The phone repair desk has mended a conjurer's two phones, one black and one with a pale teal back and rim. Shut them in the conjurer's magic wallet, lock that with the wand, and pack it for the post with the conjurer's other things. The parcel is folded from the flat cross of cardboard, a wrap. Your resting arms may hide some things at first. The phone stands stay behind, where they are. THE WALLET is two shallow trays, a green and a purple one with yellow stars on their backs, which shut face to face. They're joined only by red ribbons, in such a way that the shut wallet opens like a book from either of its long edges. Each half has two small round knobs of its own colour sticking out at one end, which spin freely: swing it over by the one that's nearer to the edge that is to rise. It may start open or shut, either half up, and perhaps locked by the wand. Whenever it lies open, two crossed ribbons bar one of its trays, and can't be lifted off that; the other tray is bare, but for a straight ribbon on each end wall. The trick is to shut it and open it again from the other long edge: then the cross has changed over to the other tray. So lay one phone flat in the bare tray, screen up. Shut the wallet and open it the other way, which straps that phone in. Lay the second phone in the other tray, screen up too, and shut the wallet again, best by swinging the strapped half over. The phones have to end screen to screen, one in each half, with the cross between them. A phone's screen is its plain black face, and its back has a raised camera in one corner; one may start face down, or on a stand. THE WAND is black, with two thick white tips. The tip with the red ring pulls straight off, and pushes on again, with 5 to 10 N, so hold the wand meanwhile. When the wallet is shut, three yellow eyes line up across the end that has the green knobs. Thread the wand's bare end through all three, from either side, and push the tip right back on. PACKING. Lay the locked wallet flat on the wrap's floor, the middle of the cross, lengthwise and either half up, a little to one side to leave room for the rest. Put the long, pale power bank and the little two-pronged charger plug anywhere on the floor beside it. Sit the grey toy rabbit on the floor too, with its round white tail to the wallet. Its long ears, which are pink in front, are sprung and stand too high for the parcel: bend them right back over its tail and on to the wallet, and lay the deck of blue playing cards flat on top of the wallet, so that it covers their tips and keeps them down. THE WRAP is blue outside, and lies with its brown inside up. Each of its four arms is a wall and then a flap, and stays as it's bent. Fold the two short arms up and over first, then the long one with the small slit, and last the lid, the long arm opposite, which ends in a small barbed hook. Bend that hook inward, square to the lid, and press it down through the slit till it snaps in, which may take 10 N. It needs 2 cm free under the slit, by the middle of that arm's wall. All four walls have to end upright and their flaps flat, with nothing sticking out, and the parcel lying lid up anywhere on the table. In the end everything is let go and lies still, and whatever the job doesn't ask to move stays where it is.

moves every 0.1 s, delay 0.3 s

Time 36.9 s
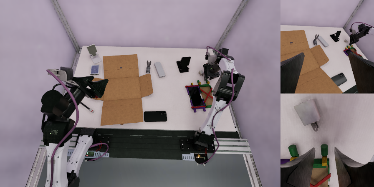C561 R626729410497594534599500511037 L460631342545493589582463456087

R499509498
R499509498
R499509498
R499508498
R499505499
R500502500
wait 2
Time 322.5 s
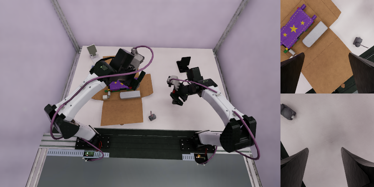C561 R554703355442578524541503591063 L495669361542576549577499436086

R528484515505521496500 L531529482496508503500
R524485514506518496500 L525525485496506502500
R524484513506518496505 L523527484497506503500
R525484513506519496505 L521528485497506502500
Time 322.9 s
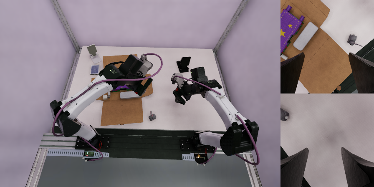C561 R559700357446578532553502585063 L503675356544579543570499429086

R529483513506521496500 L525532480497507503500
R525484513506518496500 L521527483497506502500
R525483512506518497500 L520530484497505503500
R526483511506519497500 L518531485497505502500
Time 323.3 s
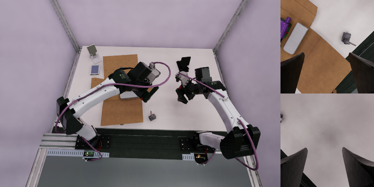C561 R564698358452578540564500577067 L511682351545581537564499423086

R529481512507521497500 L521537482497506503500
R524482511507518497500 L517531484497505502500
R524481511507518497506 L515533485498504502500
R526482510507520497506 L513534487498503501500
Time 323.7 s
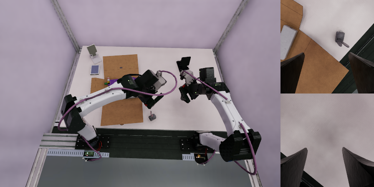C561 R570696358458578546574500568067 L517690345545584531557499418086

R530480510507522497505 L515541486498504502500
R526481510507518497500 L512534488498503502500
R528480509507521497500 L510536489498503502500
R532478508508524498500 L508536491499502501500
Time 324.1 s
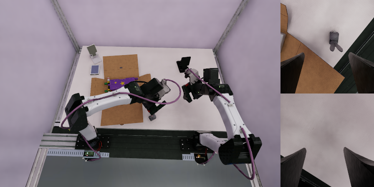C561 R573694358463577552581499559072 L521698341545585527553499415086

R530479508508522497500 L507530493
R533476506509524498506 L504528494
R535475505509526498506 L503520496
R539474503510530499507 L502512499
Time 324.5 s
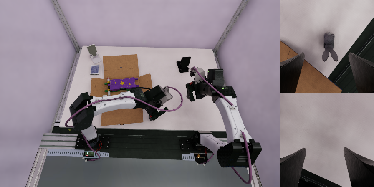C561 R580692358473576559590498544073 L524710337543587524548499413086

R542471501511532499500 L501509499
R540471500511532499505 L500507499
R538473499511530499500 L498507498
R533476501509526499500 L497508498
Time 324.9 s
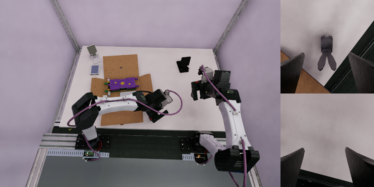C561 R587688357484573566597498525080 L525715336544587523548499412086

R529478501509523498500 L497508498
R526479501508520498500 L496508497
R524480501508518497500 L496508498
R524480501509517497500 L496508497
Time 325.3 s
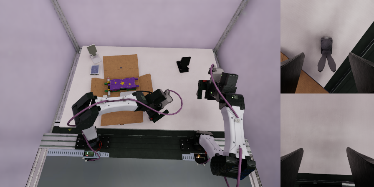C561 R594684355498569572600500502083 L526715336545586523548499412086

R523480502509515497500 L496508497
R522480502508515497500 L496508497
R522481503508515497500 L496508497
R520482503507513496500 L496508497
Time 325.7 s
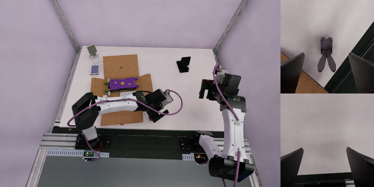C561 R597682354505568573600502492083 L526715336545586523548499412086

R518482504507511496500 L497507498
R516483504507509495500 L498505499
R515483505506508495500 L499502500
R514483505506508495500
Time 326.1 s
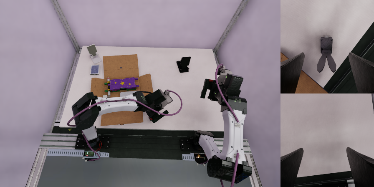C561 R600681353509567574599503485083 L525716336544587523548499412086

R514484505506508495500
R514484505506508495500
R514484506506507495500
R514484506506507495500
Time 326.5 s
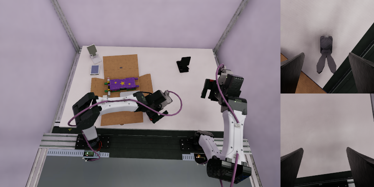C561 R600681353510566574599503483083 L525717336543587523548499412086

R514484506506507495500
R513484506506507495500
R513484506506507495500
R513484506506507495500
R514484506506507495500
R514484506506507496500
R512485506506506496500
R511487505506505496500
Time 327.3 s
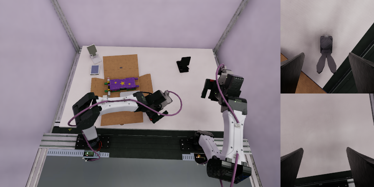C561 R600681353511566574598503482083 L525717336543587523548499413086

R510488505505505496500
R510488505505505496500
R510488506505505496500
R510488506505505496500
R510488506505505496500
R510488505505505496500
R510488506505505496500
R510488505505505497500
R510488506505505497500
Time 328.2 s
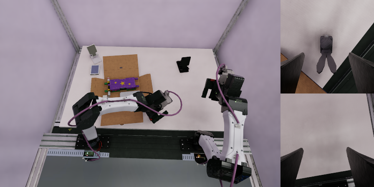C561 R601680353513566574598502481083 L525717336543587523548499413086

R510488505505505497500 L501504501500500500494
R509488506505504497500 L501507503500499500494
R509488506505504497500 L503515504500499500469
R509488506505504496500 L504521505500499500473
R509488506505504496500 L503520504500500501480
R509488506505504496500 L503518504
R509488506505504497500 L504513504
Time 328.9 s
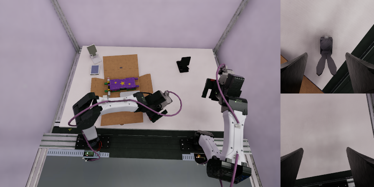C561 R601680352513566574598502481083 L525718336543587523549499413065

R509488506505504497500 L504512505
R509488506505504496500 L502511504
R509488506505504496500 L501511503
R509488506505504496500 L501510503
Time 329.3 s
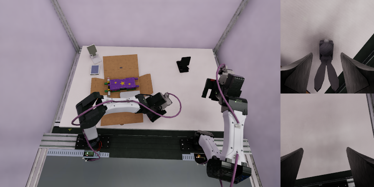C561 R601680352513566574598502481083 L526724336543587523549499413054

R509488506505504497500 L501511503
R509488506505504496500 L500509503
R509488506505504496500 L500509503
R509488506505504496500 L500508503
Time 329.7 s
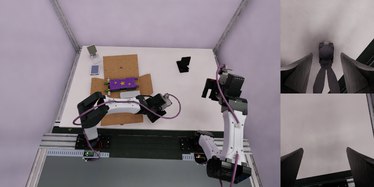C561 R601680352513566574598502481083 L526726336543587523549499413054

R510488506505504497500 L500507503
R510488506505505497500 L499506502
R509488506505504496500 L499505502
R509488506505504496500 L498504502
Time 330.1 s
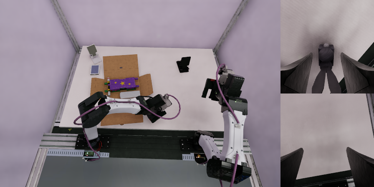C561 R601680352513566574598502481083 L526728337543587523549499413054

R509488506505504496500 L498504502
R509488506505504496500 L498504502
R509488506505504496500 L498504502
R509488506505504496500 L499503502
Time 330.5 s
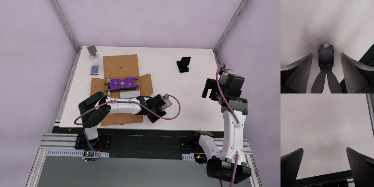C561 R601680352513566574598502480083 L526728337544587523549499413054

R510488506505504496500 L498503502
R510488506505505497500 L498503502
R509489506505504497500 L499503502
R507489506505503497500 L499503502
R507490506505503497500 L499503502
R507490506505503497500 L498503502
R507490506505503497500 L499502502
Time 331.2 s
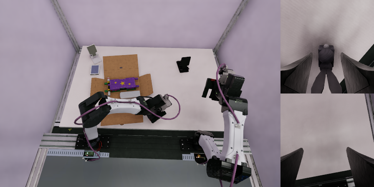C561 R602680353514565574598502480083 L526729337543587523549499413054

R507490506505503497500 L499502502
R507490506505503497500 L499501502
R506491505504503498500 L499502502
R504493503503502498500 L499501502
R502495502 L499501502
R501498501 L499501502
R501498500 L499501502
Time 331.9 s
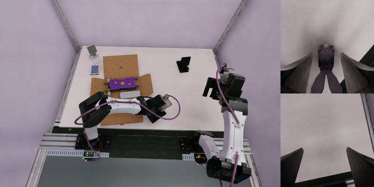C561 R603678354517563576598500478083 L526729337543587523549499413054

L499501502
L499501502
L499501502
hold
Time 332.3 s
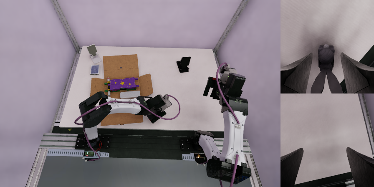C561 R604677354518562576597500477083 L526729337543587523549499413054

hold
hold
hold
hold
L500499500500500499460
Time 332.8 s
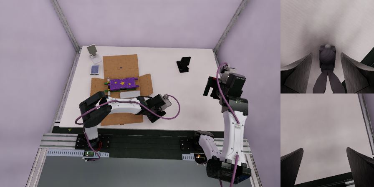C561 R604677354518562577597500477083 L526729337543587523549499413054

L500499500500500500460
L499500499500500500460
L498500498499500501471
L499500498499500501471
L498500498499500501471
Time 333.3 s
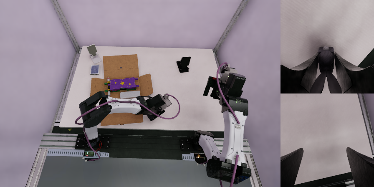C561 R604677354518562577597500477083 L526729338543587524549499413030

L498495498
L499490498
L498477499
L498463499
L497445503500498499490
L498429508501497496490
L492418516502492494490
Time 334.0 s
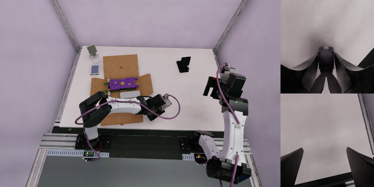C561 R604677354518562577597500477083 L526729337542588523549500413030

L484416521502489494490
L472424527501484496490
L463433531500480498490
L460446529500479498490
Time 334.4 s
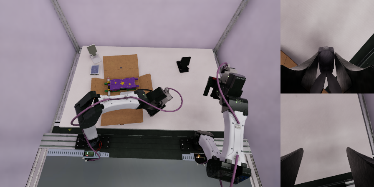C561 R604677354518562577597500477083 L525714341542587525553499415030

L460454526500479498490
L463460520500481498490
L465463520500481497490
L465464522501480496490
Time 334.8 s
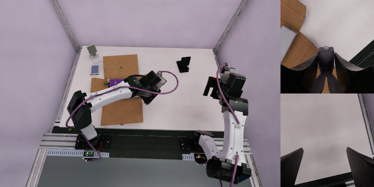C561 R604677354518562577597500477083 L518698351540586533565499424030

L466467520502481496490
L464469520502480496490
L463472519503480496490
L467474517503482496490
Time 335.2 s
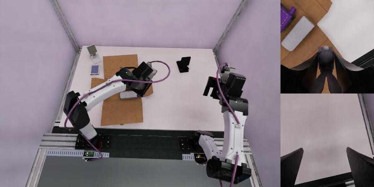C561 R604677354518562577597500477083 L505692360531587539580499440030

L464479517503481496490
L463483516503480496490
L466486513502481497490
L463495511502480498490
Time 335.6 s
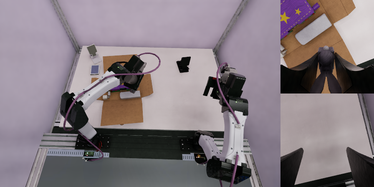C561 R604677354518562577597500477083 L494690368523587544589499455030

L461503508501480499490
L462508506500481499490
L463510509501481498490
L467511511503482498490
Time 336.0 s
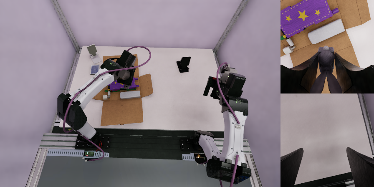C561 R604677354518562577597500477084 L484689373516586549596498472030

L469513511504482498490
L472518510504484498490
L476521510504485498490
L480522510505487498490
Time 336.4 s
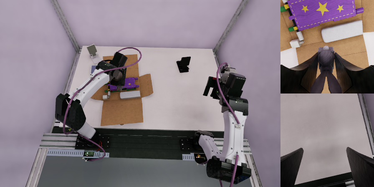C561 R604677354518562577597500477084 L472695375506588547599500488030

L487512509506490498490
L492510509506492498490
L495508509506494498490
L496510508505494498490
